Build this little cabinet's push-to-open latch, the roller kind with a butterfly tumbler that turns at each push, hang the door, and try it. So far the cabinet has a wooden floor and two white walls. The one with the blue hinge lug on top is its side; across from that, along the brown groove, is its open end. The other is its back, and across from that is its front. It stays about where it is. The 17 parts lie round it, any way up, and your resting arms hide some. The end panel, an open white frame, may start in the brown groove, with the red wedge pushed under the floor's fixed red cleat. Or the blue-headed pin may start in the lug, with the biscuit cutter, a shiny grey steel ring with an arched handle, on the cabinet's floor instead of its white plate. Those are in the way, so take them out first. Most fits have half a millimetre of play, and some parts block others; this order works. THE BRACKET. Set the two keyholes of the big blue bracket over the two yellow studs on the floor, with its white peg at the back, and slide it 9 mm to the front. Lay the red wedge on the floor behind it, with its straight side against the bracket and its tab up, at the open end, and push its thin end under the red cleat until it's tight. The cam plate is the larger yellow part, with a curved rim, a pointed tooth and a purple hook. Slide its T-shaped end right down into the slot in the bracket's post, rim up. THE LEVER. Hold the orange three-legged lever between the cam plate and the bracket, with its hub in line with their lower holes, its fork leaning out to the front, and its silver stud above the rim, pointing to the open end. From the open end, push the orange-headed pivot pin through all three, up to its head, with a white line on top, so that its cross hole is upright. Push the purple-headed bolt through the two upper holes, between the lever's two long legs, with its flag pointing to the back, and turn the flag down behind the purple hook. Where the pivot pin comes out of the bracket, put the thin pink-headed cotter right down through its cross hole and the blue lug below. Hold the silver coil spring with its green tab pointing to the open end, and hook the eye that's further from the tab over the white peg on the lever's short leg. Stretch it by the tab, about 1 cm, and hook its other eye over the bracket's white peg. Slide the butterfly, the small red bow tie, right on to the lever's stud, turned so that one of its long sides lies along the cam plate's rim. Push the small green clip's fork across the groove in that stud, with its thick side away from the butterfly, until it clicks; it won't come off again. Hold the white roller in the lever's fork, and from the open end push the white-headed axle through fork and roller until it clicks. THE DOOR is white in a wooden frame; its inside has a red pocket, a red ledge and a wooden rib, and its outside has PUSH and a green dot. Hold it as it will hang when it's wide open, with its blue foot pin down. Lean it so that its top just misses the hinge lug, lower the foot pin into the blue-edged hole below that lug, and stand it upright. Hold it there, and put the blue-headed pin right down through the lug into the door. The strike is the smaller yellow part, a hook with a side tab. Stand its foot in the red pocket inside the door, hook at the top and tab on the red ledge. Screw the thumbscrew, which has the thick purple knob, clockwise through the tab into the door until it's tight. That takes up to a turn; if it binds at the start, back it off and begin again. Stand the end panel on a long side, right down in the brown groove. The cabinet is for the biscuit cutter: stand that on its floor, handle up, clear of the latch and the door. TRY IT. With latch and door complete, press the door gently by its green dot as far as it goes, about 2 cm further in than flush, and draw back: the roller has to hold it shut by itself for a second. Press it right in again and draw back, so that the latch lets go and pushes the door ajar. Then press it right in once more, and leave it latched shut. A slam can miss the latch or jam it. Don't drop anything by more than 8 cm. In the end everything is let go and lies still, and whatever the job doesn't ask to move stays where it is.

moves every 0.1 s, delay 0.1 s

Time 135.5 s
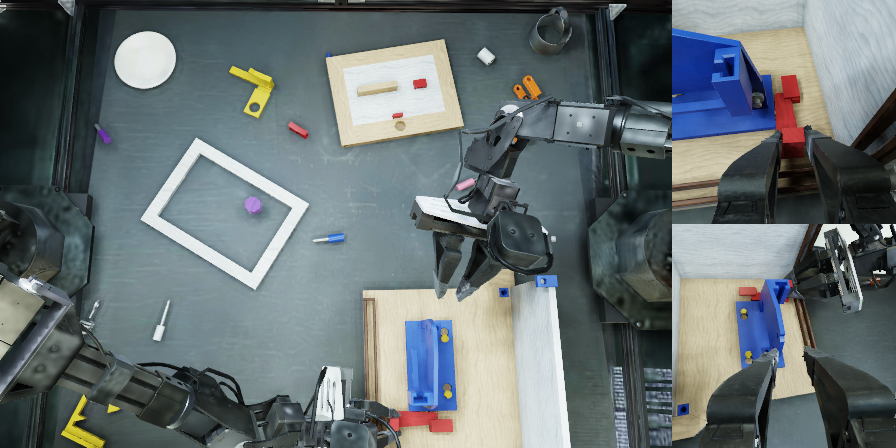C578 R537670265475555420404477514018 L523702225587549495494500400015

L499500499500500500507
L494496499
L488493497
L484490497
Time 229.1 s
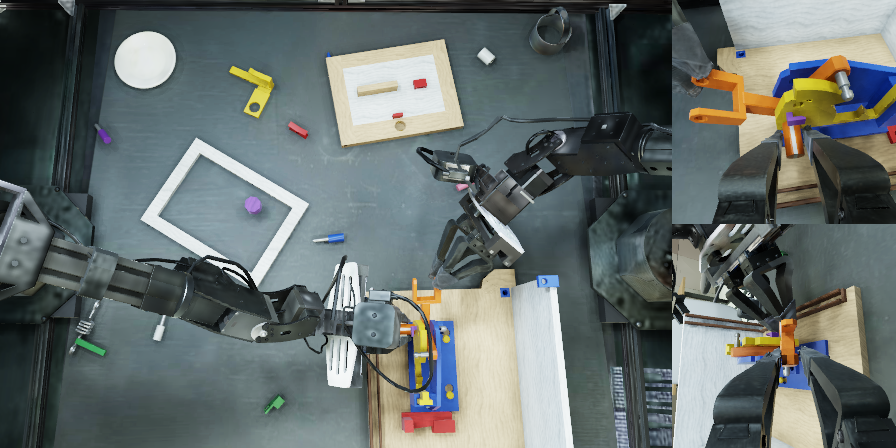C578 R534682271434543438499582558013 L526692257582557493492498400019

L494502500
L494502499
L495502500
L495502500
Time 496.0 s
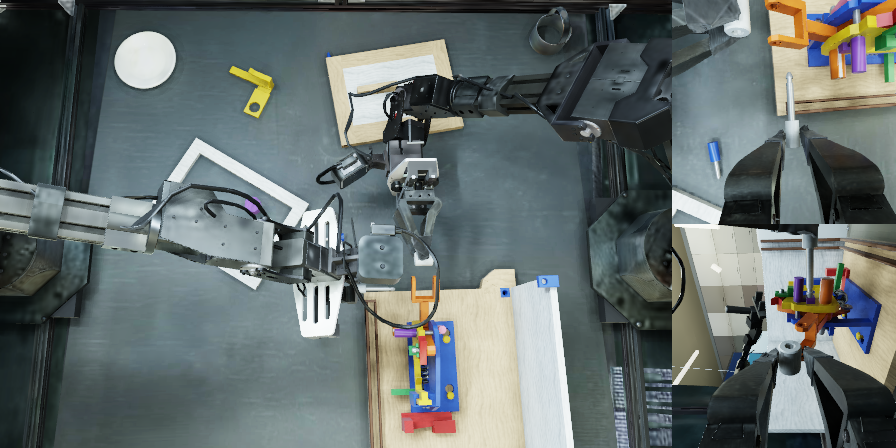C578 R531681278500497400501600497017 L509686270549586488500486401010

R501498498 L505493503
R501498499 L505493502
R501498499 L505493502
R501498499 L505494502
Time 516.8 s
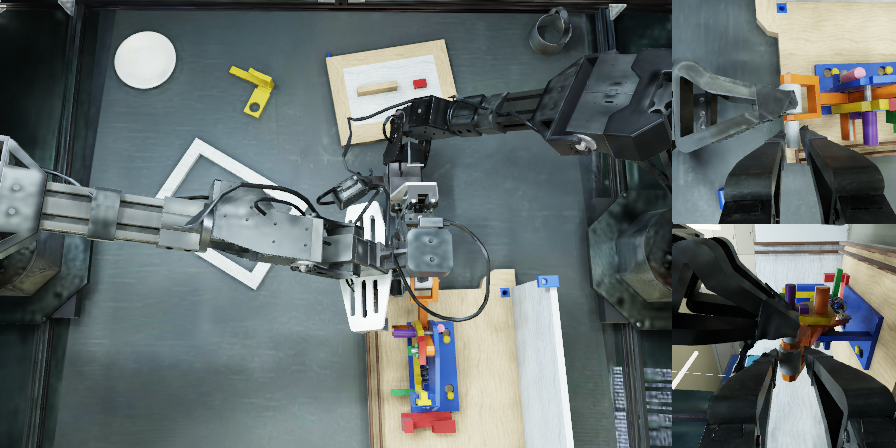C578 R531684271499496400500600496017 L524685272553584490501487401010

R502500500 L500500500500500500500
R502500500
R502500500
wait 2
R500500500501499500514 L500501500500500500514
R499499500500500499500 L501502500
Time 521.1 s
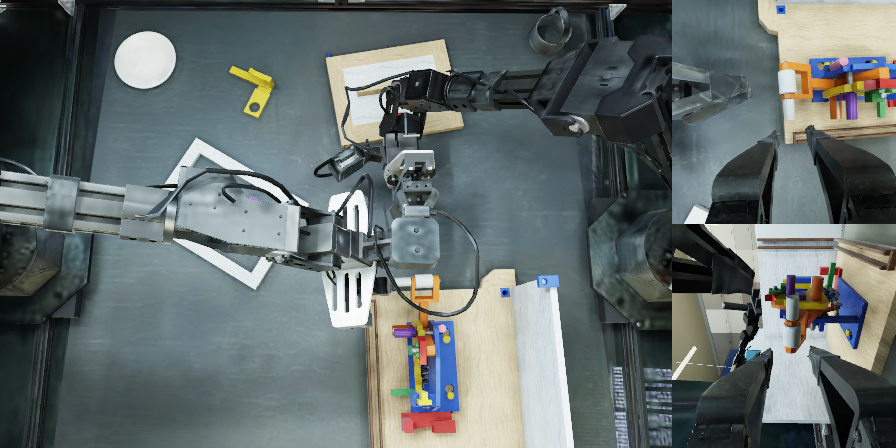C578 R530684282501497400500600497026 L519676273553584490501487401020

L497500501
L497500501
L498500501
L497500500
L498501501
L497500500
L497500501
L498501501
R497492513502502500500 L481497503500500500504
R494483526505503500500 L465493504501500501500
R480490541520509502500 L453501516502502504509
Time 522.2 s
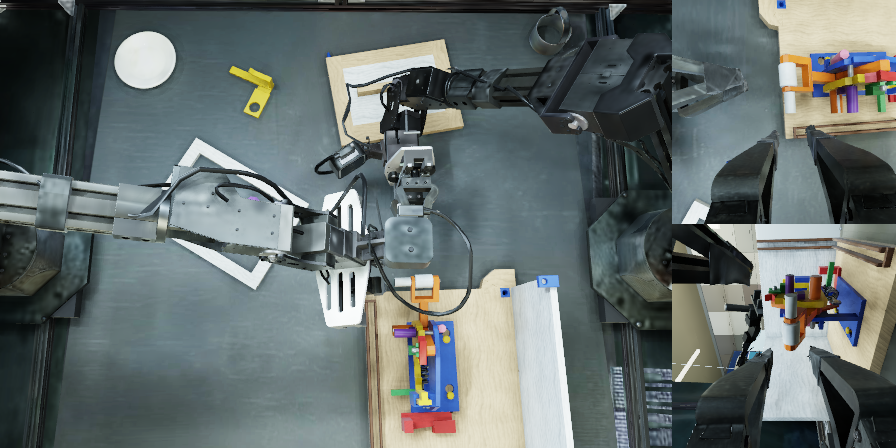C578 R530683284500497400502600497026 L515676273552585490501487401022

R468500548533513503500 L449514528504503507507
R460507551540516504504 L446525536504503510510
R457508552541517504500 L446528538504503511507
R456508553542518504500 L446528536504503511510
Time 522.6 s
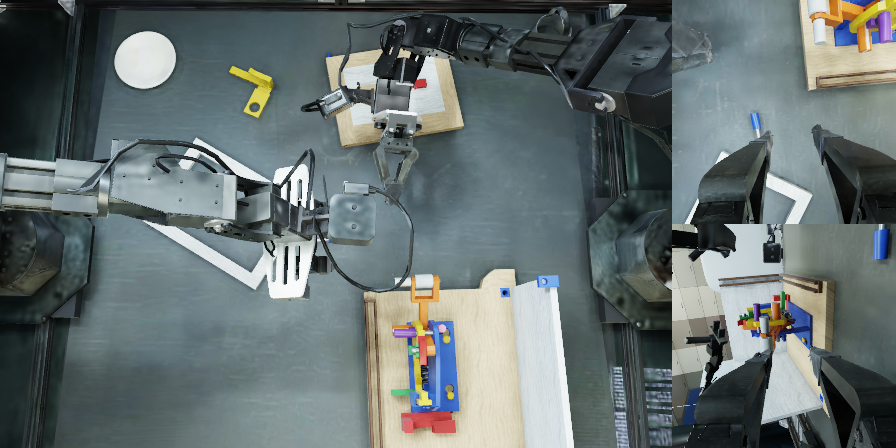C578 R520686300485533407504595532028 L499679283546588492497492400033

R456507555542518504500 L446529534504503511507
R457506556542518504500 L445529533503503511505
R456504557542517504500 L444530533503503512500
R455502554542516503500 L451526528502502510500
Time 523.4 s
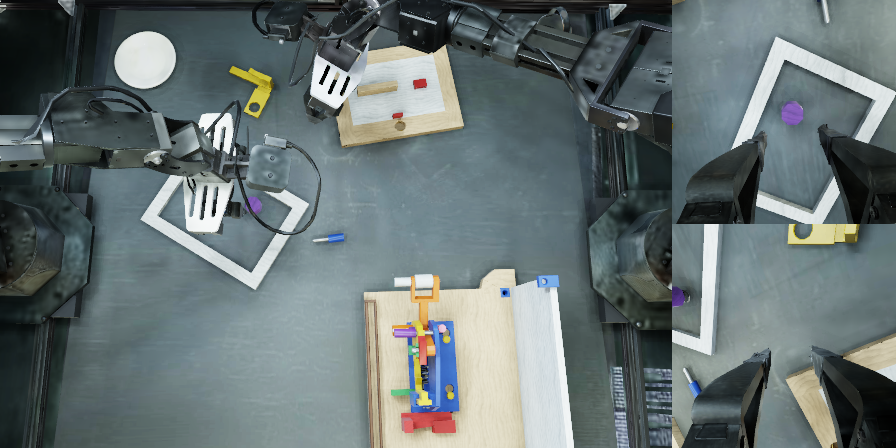C578 R491697342459591493536523591029 L469692304528596497491500400041

R461494539532510505500 L494507497499501503500
R474494523520505504500 L494506498
R484492510511501503500 L495506498
R491490503505499503500 L495506498
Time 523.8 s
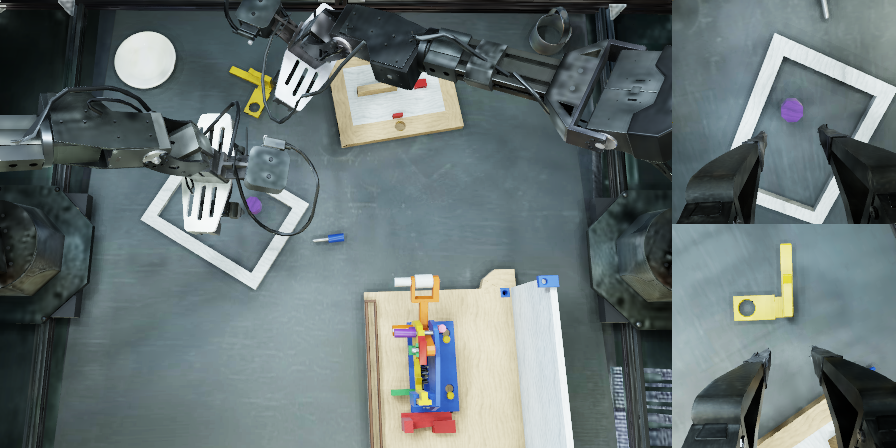C578 R483698351458589519543500590029 L469692304528596497490500400041

R492491502503500503500 L496506498
R492491500502499503500 L496506498
R492490500502500503500 L496506498
R492491500502500503500 L496506498
R492491500502500503500 L496506498
R492492499502499503500 L496506498
R493491500502499503500 L496506498
R493492500502499503500 L496506498
R492491499502499503500 L496506498
R493491500502500503500 L496506498
R492491499502499503500 L496506498
R493491499502499503500 L496506498
R493492499502500503500 L496506498
R493491498501500503500 L496506498
R493492498501499503500 L496505498
R494492499502499503500 L496505498
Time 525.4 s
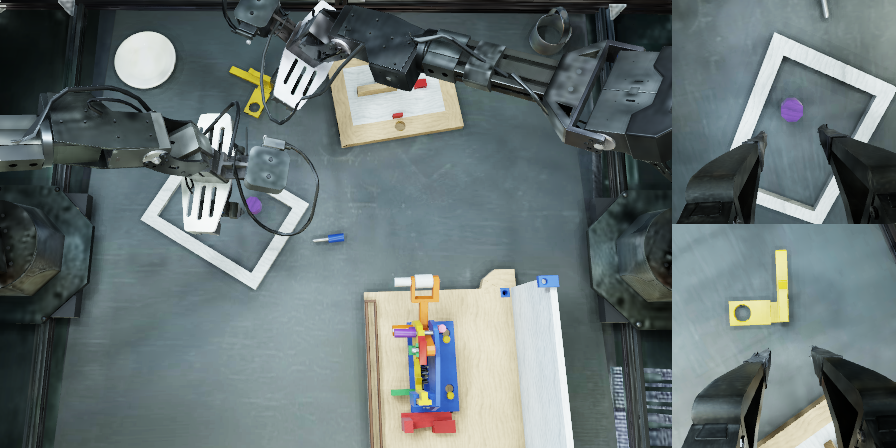C578 R483698352458588521543499590029 L469692304527596497490499400041

R493491499502499503500 L497505499
R494492499502499502500 L497505499
R494492500502499502500 L497505498
R494492499 L497505499
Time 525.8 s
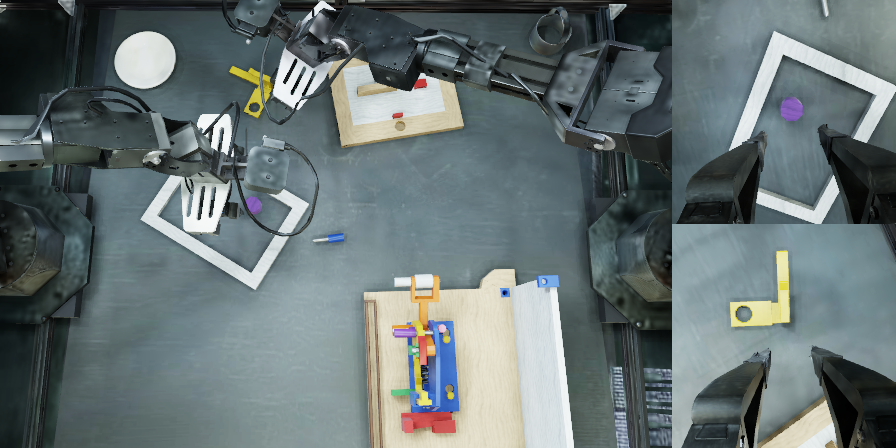C578 R483698352458588521543499590029 L469692304527596497490499400041

R493492499502499503500 L497505499
R493491500502500503500 L497504498
R493491499502499503500 L497505499
R494492499502499502500 L498504499
R493492499502499503500 L497505499
R491497501502499503500 L499512498
R488501502502499503500 L500518498
R487502502502499502500 L501519498500501501500
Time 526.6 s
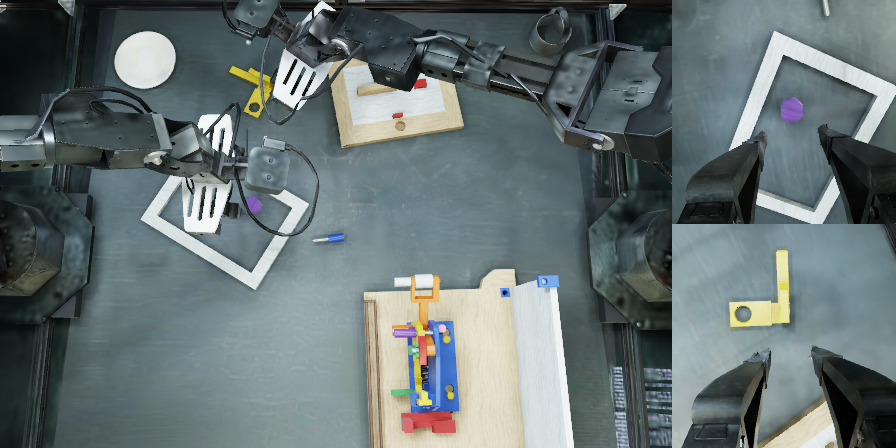C578 R482699352458588521543499590029 L469694304527596497491499400041

R487500502502499503500 L501518497
R488497502502499503500 L500515497
R488497501502499503500 L500514497
R488497502502499503500 L499514496
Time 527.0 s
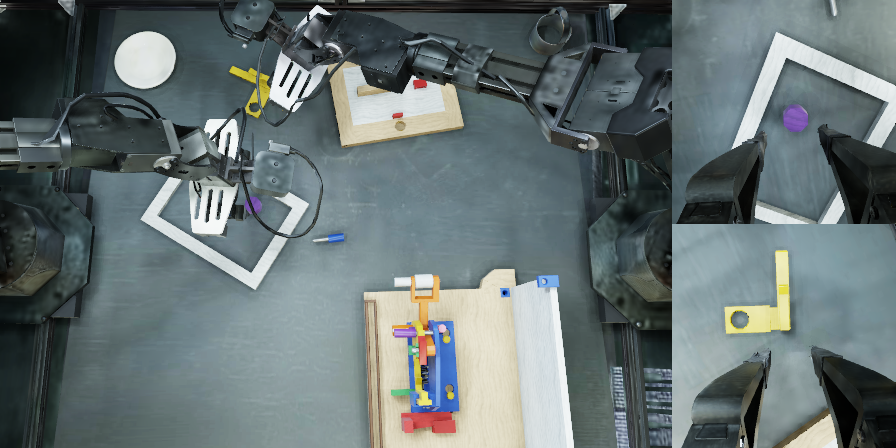C578 R481702353458588521543499590029 L470698304528596497491500400041

R488497501502499503500 L499514495
R488497502502499503500 L500513496
R490493502503499503500 L499511496
R491492500502499503500 L498508496
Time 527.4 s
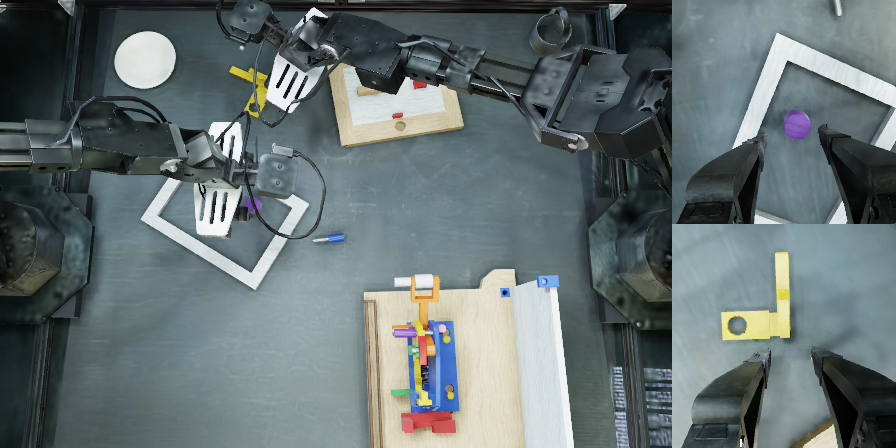C578 R480705353459589521543499590029 L471701304528596497491500400041

R491490501502499504500 L498505496
R492491499502499503500 L497505496
R492490500502499503500 L497505496
R492491500502500503500 L497505496
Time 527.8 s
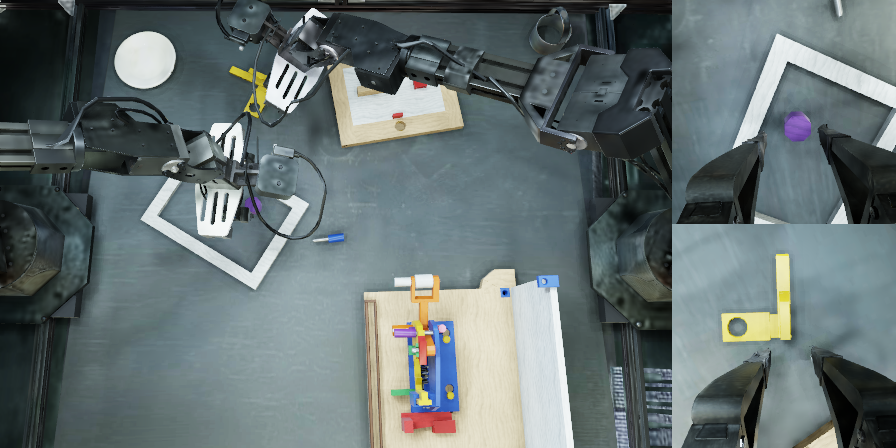C578 R480705353458588521543499590029 L471701304528596497491500400041

R492491500502500503500 L497505496
R492490501503499503500 L498505496
R492490500502499503500 L498504497
R492490499502499503500 L499502498
R492490499502500503500 L499502499
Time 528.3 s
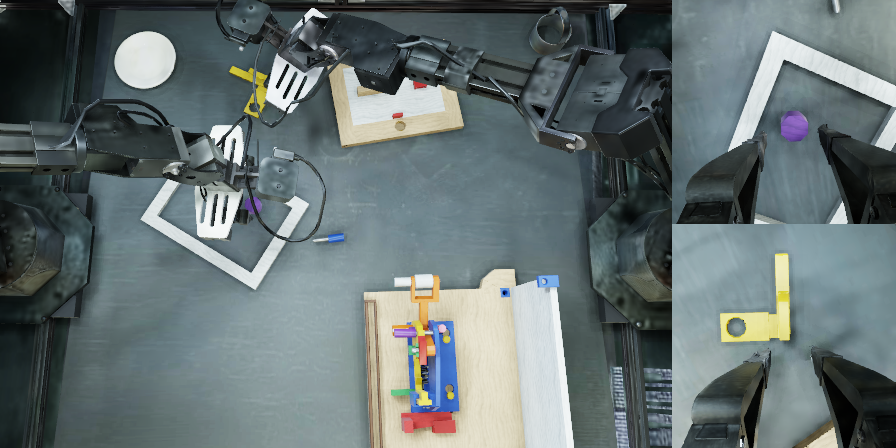C578 R480705353458588521543499590029 L470702304527596497490499400041

R492490500502500503500 L499502499
R492490500502499503500 L499502499
R492490500502499503500 L499502499
R492490499502499503500 L499502499
R492490499502499503500
R492490499502500503500
R492490499502499503500
R492490500502499503500
R492490500502500503500
R492490499502499503500
R493491499502499503500
R492490499502500503500
R492490498502499503500
R493491499502499503500
R492490498501499503500
R489492498502499504500 L501502500
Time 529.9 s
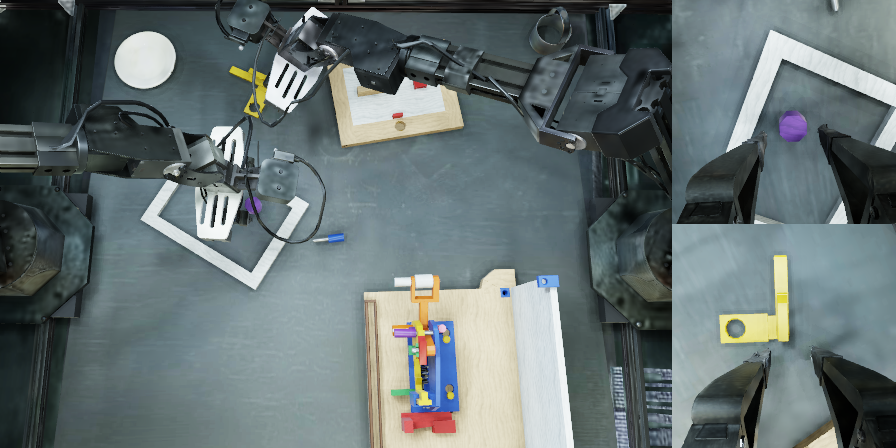C578 R479705354458588521543499590029 L470702303526596497490499401041

R486493500502499504500 L501505499
R486492500503499504500 L502504500
R485493498503499504500 L502504500500501500500
R484492498503499504500 L502504500
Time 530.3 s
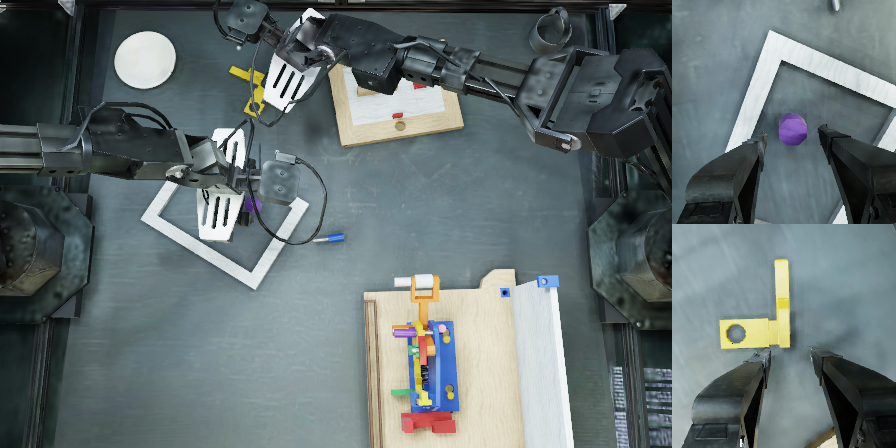C578 R478706354457588522543499590029 L470704303526596496490499401041

R484491498502499505500 L503504500
R486492499502499504500 L503505500
R487495500502499504500 L502506501
R488494499502499503495 L503503501501500500495
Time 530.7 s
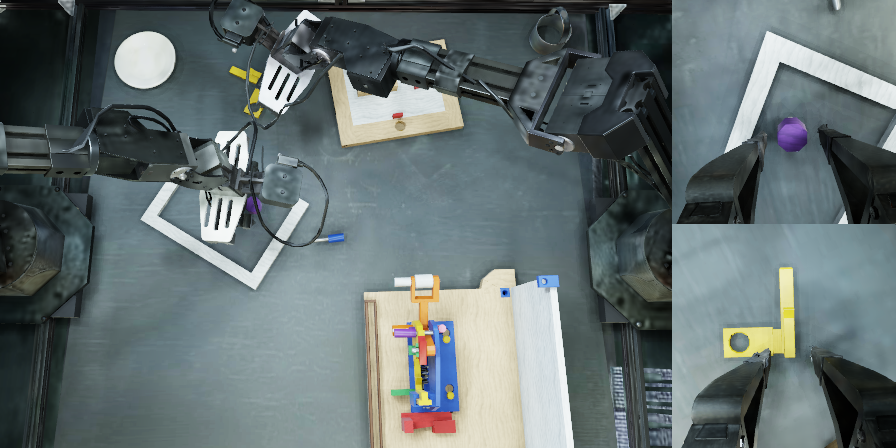C578 R476707354456587522543499590029 L471706303526597496489499401041

R490491499502499503495 L501502501501500500495
R491489499502499503490 L501500500500500499490
R491489498502499503490 L502499501500499499490
R492490498502499503490 L500499501500499500490
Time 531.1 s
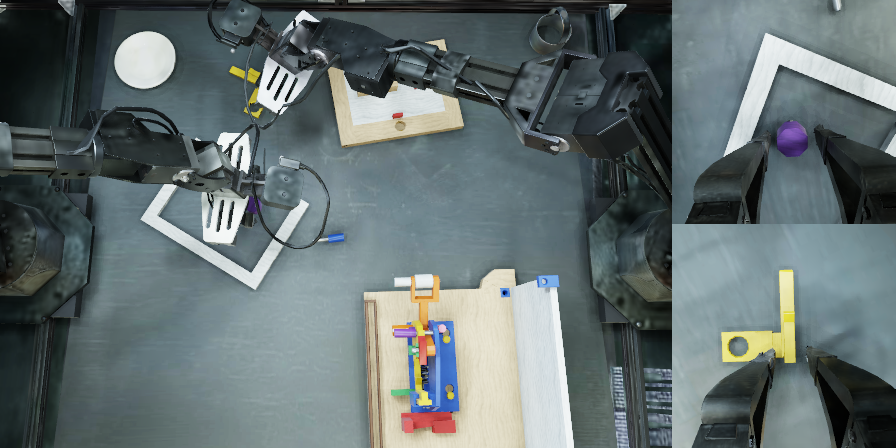C578 R475707354456587522543499590020 L471707303526597496488500401032

R491489498502499503491 L500499500500499500490
R492490499502499503493 L500499501500499500490
R492490499502499503495 L500499501500499500490
R492490499502499503495 L500499501500499500490
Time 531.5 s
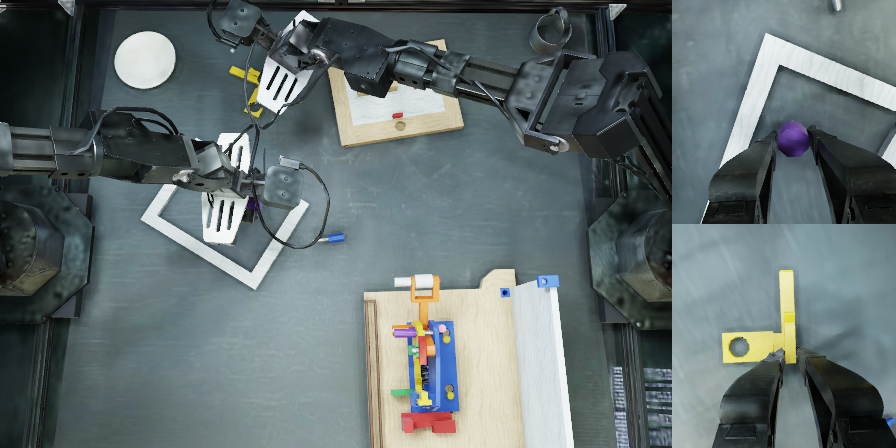C578 R475707354456587522543499590008 L471707303526597497488500401022

R492489498502499503495 L500499501500499500495
R492489498502499503495 L500499501500499500495
R492490498502499503505 L500499501500499500495
R492490499502499503500 L500499500500500500505
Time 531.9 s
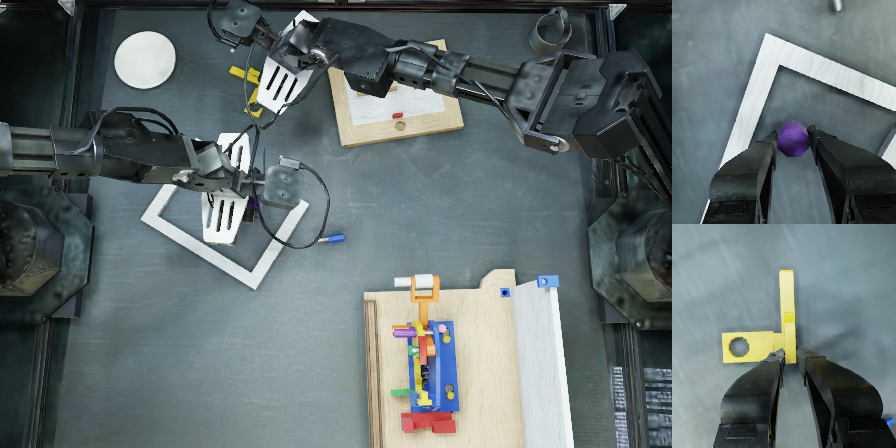C578 R475707354456587522543499590007 L471707303526597497488500401022

R492491498502499503500
R492490498502499503500
R492491498502499503500
R492490499502499503500 L501499501
R492490498502499503500
R492490497502499503500
R491489498502499503500
R492490498502499503500
R492490498502499503500
R492490497502499503500
R492490498502499503500
R492490498502499503500
R492491497502499503500
R492491497502499503500
R493490498502499503500
R492490497502499503500
R492489497502499503500
R493491497502499503500
R493491497502499503500
R493490498502499503500
R493490497
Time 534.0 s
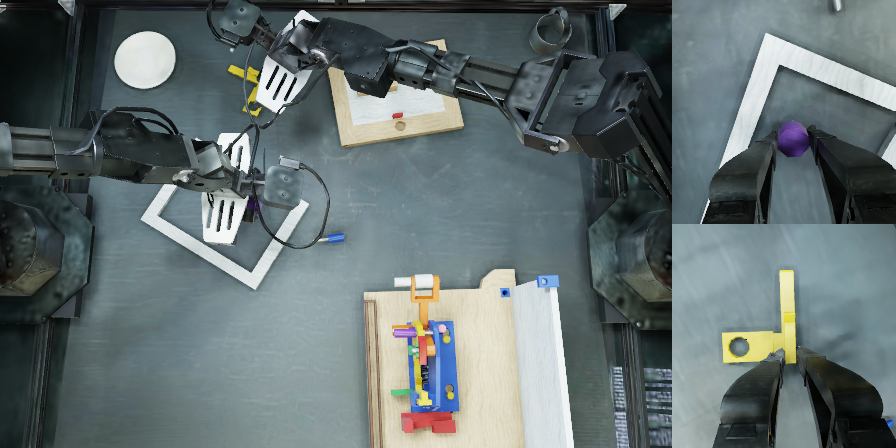C578 R475707355456587522543499590007 L471707303526597497488500401022

R494490498
R493490497501499503500
R495474496
R496459496502500502500
R515457492502510503500
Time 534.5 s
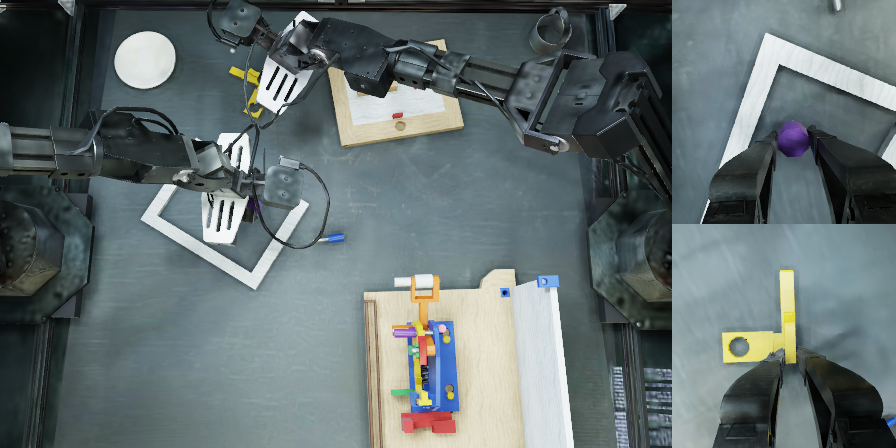C578 R476706354458588521543499590007 L471707303526597496488500401022

R533459488503519504500
R545469481503521504500
R549479477503520504500
R552484477502520503500
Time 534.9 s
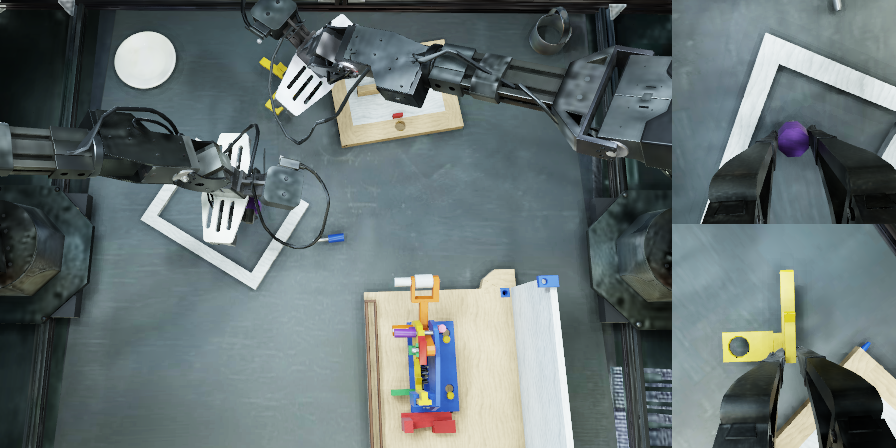C578 R492699349464588532567500574007 L471707303526597496488500401022

R552485477502520503500
R554487478502520502500
R554489478502520502500
R555491478502521502500 L504482503500499499500
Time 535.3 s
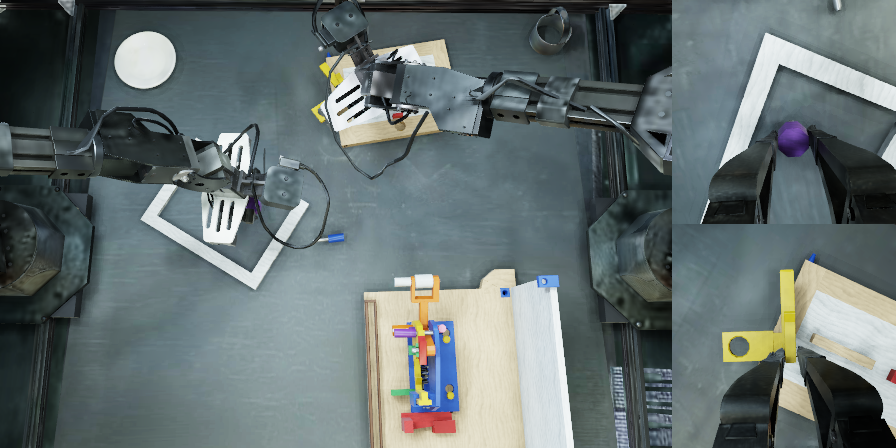C578 R510697343473588540584501554007 L471707303526597497488500401022

R555492478502521501500 L505466506500497499500
R556493479502520501500 L523465523501491495500
R556494479502520501500 L539474539501485492500
R541505484502514500500 L547483551501481490500
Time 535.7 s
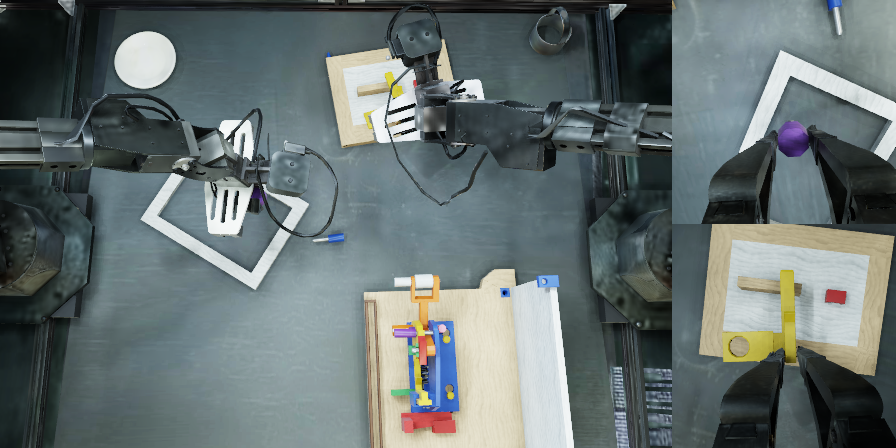C578 R533695336487587548597502523007 L478697308530595499497500400023

R525516490501508500500 L548489553501480491500
R509514494 L549491554501480491500
R503508496 L549490554502481490500
R499504497 L544491548502483491500
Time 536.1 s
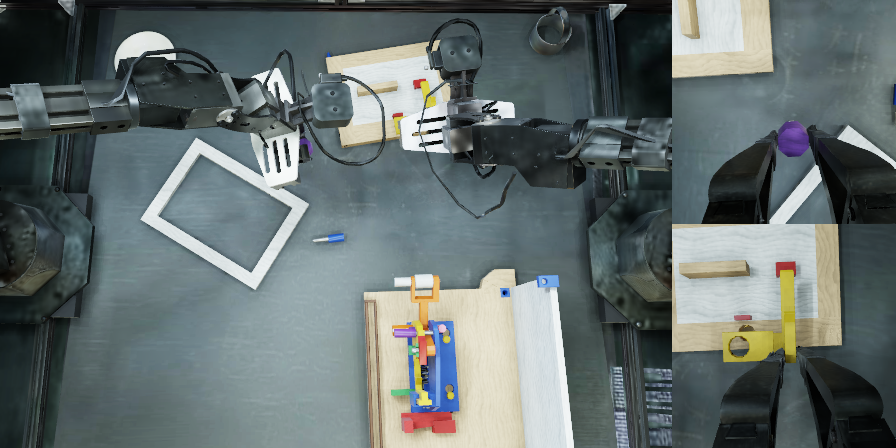C578 R540697334491587549599502514007 L495694326539592509522500402023

R499504497 L538491542502486492500
R499504497 L523494527501492495500
R499503497 L511495515501496497500
R499503497 L503497506
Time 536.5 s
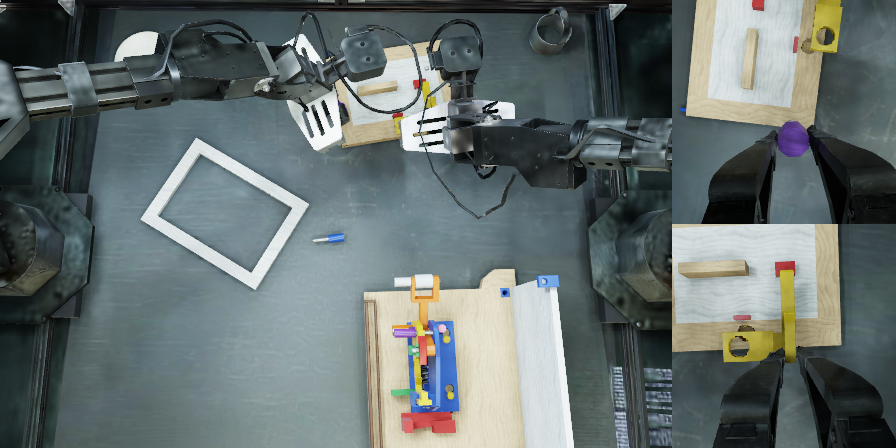C578 R540697334491587549599502515007 L504692335543589515533500406023

R499503497 L502497505
R499503497 L501497504
R499503497 L501496504
R499503497 L501497504
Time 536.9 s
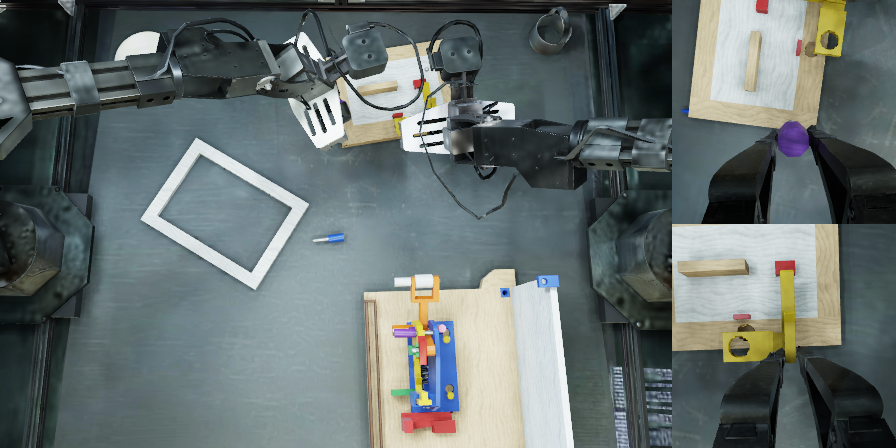C578 R540698334491587549599502515007 L505692336543589515534500406023

R499503498 L501498504
L501497503
L501497503
L501497503
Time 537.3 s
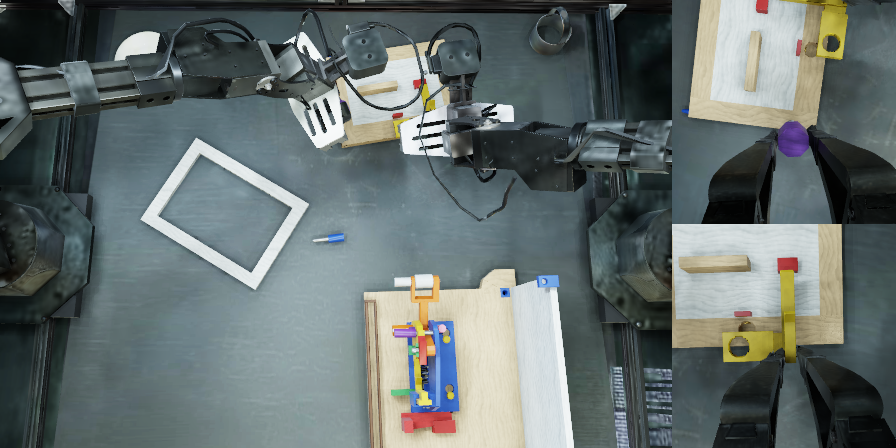C578 R539698333491586549599502516007 L505692336543589515534500406023

L501497504
L501497504
L501497504
L500498503
L501498502
L501498502
L501498502
hold
L500498502
L500498502
hold
L500498502
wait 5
R500504501
R501509501499500499500
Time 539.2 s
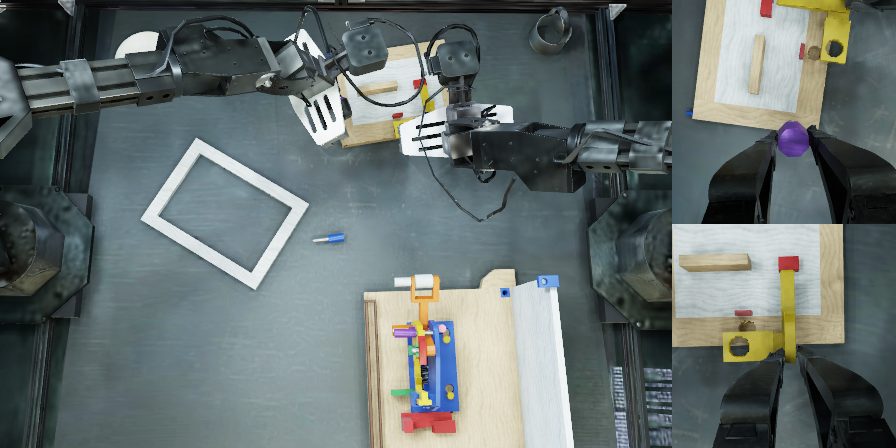C578 R539699333490586549599502516008 L505692336544588516534500406023

R500510500
R501506501
R501506501499501499500
R500507501
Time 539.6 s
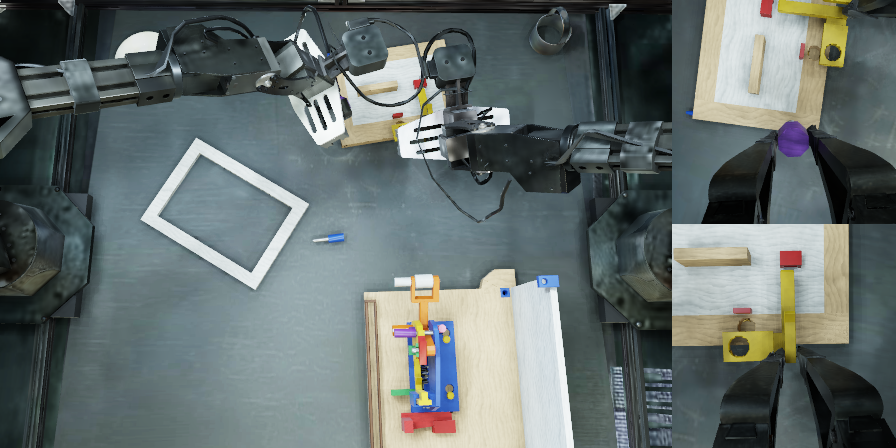C578 R539701333491587549599501517008 L505692336544588516534500406023

R500506502
R499505502
R498504504
R500503503
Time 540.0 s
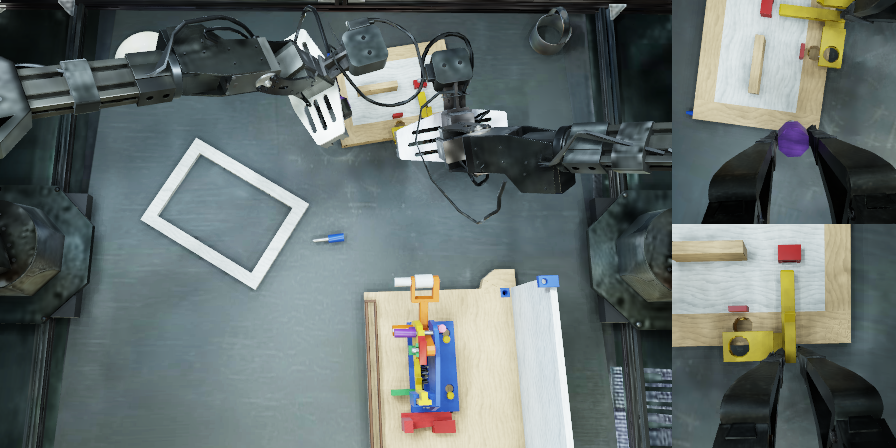C578 R539704333492587548599500517008 L505692336544588516534500406023

R500501503
R500500503
R501500503
R501500502
R501500502
R501500502
R500500503
R500499503
hold
R501500502
R500500502
R500500502
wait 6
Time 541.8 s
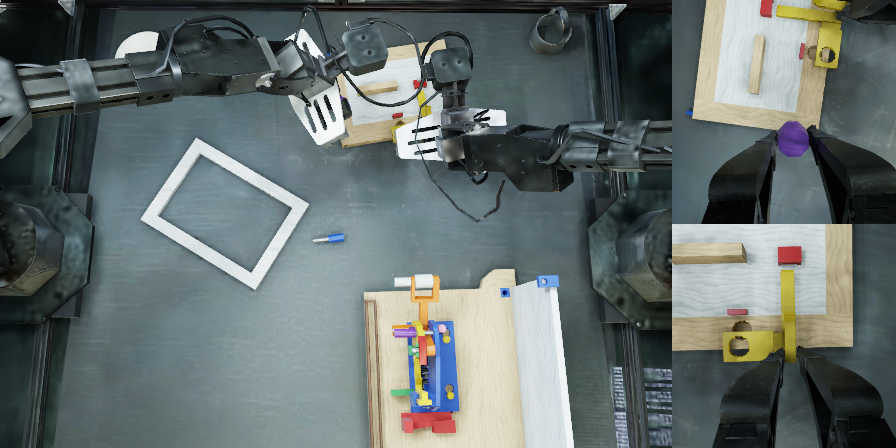C578 R539704334492587548599500516008 L505692336544588516534500406023

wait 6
R500500501
R500500502
R501501502
R502502502
R501502502
R502502502
hold
